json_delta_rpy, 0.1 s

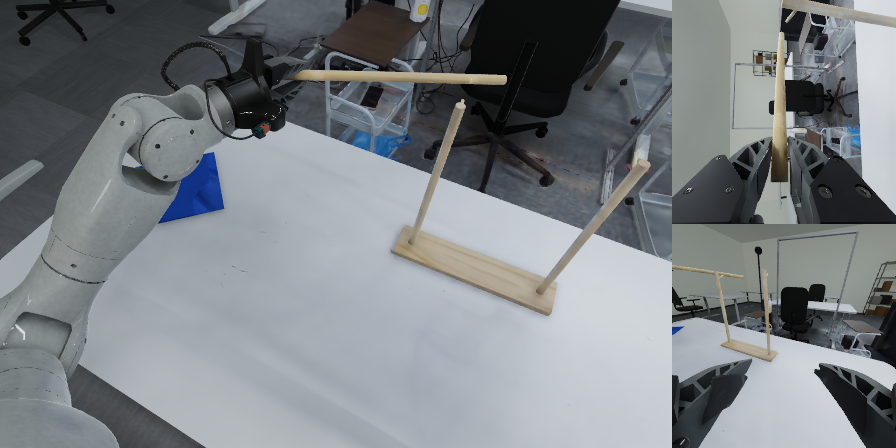R 357 -403 253, 89 38 -26, 39 -92 -2, 79. L 586 300 396, 95 -26 -16, -15 3 -99, 15. Camera 96 -14 787, 53 27 -81, 46 -89 0

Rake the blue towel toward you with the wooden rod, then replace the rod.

{"left": {"position": {"x": 9.2, "y": -24.0, "z": 4.9}, "rotation": {"roll": -1.2, "pitch": -0.7, "yaw": -3.9}, "grip": 0.00}}
